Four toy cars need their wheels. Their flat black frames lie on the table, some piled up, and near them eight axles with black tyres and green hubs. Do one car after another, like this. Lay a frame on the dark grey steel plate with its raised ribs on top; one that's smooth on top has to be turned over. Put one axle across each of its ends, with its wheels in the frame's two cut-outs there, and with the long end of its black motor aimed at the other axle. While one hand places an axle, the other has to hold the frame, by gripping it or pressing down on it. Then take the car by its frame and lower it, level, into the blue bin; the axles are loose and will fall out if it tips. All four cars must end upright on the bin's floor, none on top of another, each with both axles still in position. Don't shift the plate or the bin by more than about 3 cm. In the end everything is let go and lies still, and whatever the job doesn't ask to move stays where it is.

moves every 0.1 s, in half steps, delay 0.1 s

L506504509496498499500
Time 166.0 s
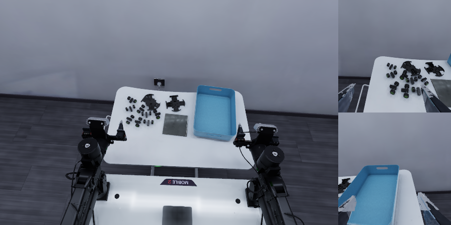C557 R588684354500517598599510498088 L446685359512519597599493489087

L513510517490498500500
L523516535484494501500
L533518548482490500500
L527506548488488498500
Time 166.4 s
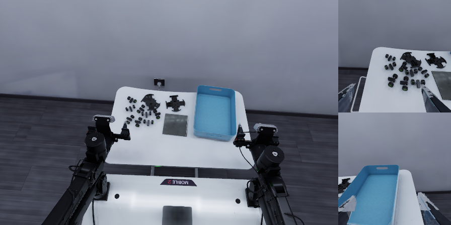C557 R588684354500517598599510498088 L450692363512533594599494490087

L527504550489488496473
L532514553482488496473
L533520550480490496485
L535522550480490496500
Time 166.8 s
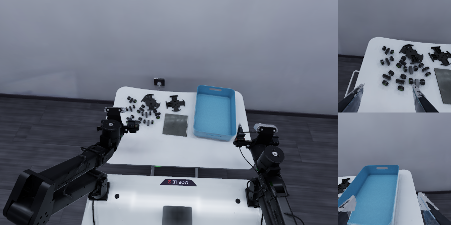C557 R588684354500517598599510498088 L456697371507547588600494496062

L536528552478488498500
L531528547478488500500
L532532543475490501500
L534536546473490501500
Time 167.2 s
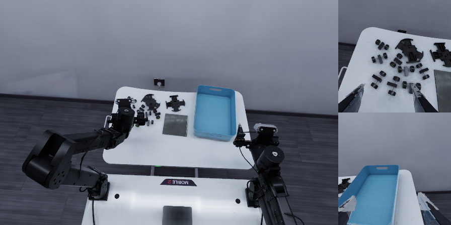C557 R588684354500517598599510498088 L464704382502561579600493503061

L530536541473490501500
L530538541473490501500
L534540542471490500500
L533538537473492501500
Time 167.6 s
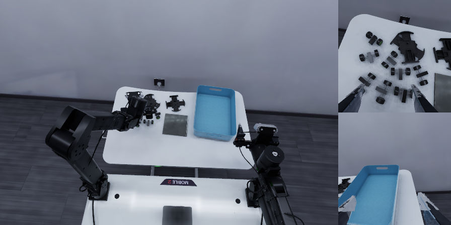C557 R588684354500517598599510498088 L470710389498573569600495508061

L533538537471492500500
L533538537471492500500
L527534530475492501500
L520530520479494502500
